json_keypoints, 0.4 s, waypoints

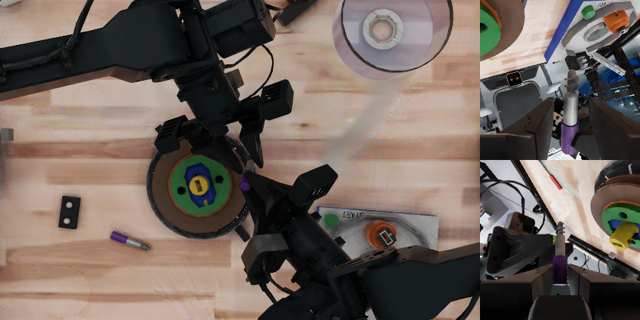R -26 -11 198, 66 61 -43, -71 32 -63, 13. L -1 -6 180, -75 -43 -49, 26 -89 38, 25. Camera 4 6 856, 0 0 -100, 1 -100 0
{"right": {"points": [-105.2, -84.2, 249.6, -14.1, -16.0, 208.1, -37.1, -5.4, 187.7]}, "left": {"points": [89.7, 46.2, 239.5, 5.3, -26.1, 188.8, -6.7, 14.1, 171.8]}}

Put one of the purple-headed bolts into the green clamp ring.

{"right": {"points": [-105.3, -84.1, 249.4, -18.5, -13.9, 204.2, -32.7, -7.4, 191.6]}, "left": {"points": [95.6, 48.8, 243.5, 12.0, -25.0, 193.1, -0.9, 18.0, 174.8]}}
